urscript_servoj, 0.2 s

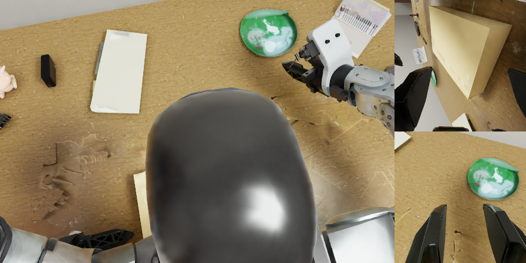R joints -26 -59 0 -18 61 50 10, 338 -178 145, 73 40 -56, 46 -89 -4, 34. L joints 48 127 -35 -31 56 14 58, 69 157 86, 23 -82 -53, -15 51 -85, 75. Camera -22 40 764, 37 -4 -93, -12 -99 0
servoj([-0.4583, -1.0362, 0.0004, -0.3077, 1.0712, 0.8678, 0.1716]) # right
rq_move(151) # right
servoj([0.8296, 2.2185, -0.6025, -0.5398, 0.9723, 0.2483, 1.0128]) # left
rq_move(22) # left

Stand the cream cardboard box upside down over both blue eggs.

rq_move(149) # right
servoj([0.8316, 2.2149, -0.6070, -0.5337, 0.9747, 0.2509, 1.0138]) # left
rq_move(21) # left
